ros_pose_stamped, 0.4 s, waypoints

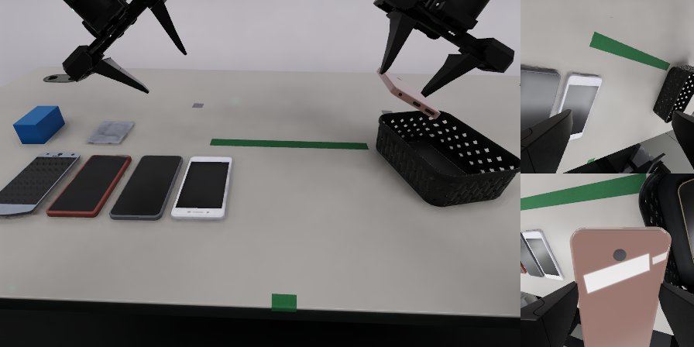R 346 -188 147, -19 46 -87, -21 -88 -42, 66. L 369 166 149, -1 -65 -76, 34 -72 61, 79. Camera -100 10 302, 81 1 -59, 2 -100 1
right_pose: {position: {x: 0.3458, y: -0.1880, z: 0.1466}, orientation: {x: -0.963, y: 0.081, z: 0.116, w: 0.230}}
right_gripper: {position: 0.0659}
left_pose: {position: {x: 0.3692, y: 0.1659, z: 0.1493}, orientation: {x: 0.925, y: 0.162, z: -0.063, w: 0.339}}
left_gripper: {position: 0.0786}

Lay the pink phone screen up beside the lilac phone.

right_pose: {position: {x: 0.3371, y: -0.1373, z: 0.1690}, orientation: {x: -0.880, y: 0.213, z: 0.142, w: 0.401}}
right_gripper: {position: 0.0551}
left_pose: {position: {x: 0.3293, y: 0.0999, z: 0.1987}, orientation: {x: 0.829, y: 0.233, z: -0.168, w: 0.480}}
left_gripper: {position: 0.0796}
